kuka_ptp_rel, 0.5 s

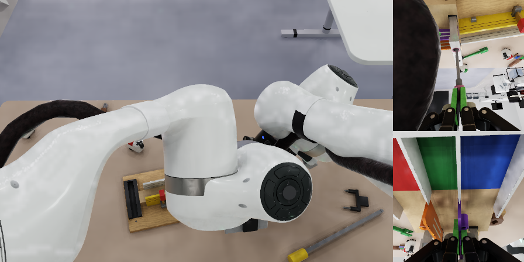R joints -91 -15 117 -125 57 127 70, 461 -60 55, -10 49 -86, -98 -21 0, 4. L joints -25 -4 -32 -122 50 126 86, 431 -16 195, 67 14 -73, -21 98 -1, 6. Camera -13 47 836, 62 -1 -79, -2 -100 0

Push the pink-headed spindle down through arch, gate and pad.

R: GRIP(0.3)
L: PTP_REL {A1 -0.06, A2 1.03, A3 -0.15, A4 -0.19, A5 0.99, A6 -0.07, A7 -0.85}
L: GRIP(0.1)
